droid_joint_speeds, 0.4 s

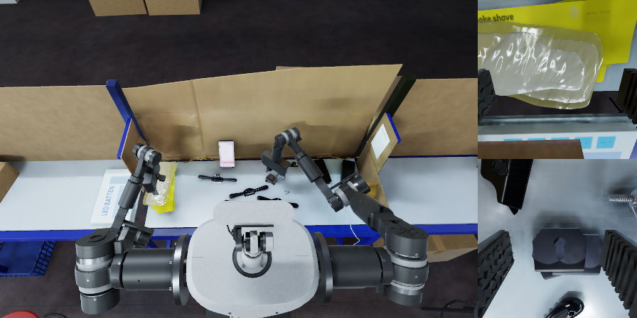R joints -46 90 57 -61 23 98 68, 578 -147 38, 2 2 -100, -63 -77 -2, 57. L joints 49 79 -65 -91 -29 124 60, 474 426 114, -2 1 -100, -100 1 2, 80. Camera -171 21 1281, 56 1 -83, -1 -100 -2

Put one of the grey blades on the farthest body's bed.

[-0.06, -0.01, -0.01, -0.01, 0.00, -0.10, 0.00, 0.32, 0.00, 0.00, 0.00, 0.00, 0.00, 0.00, 0.00, 0.00]
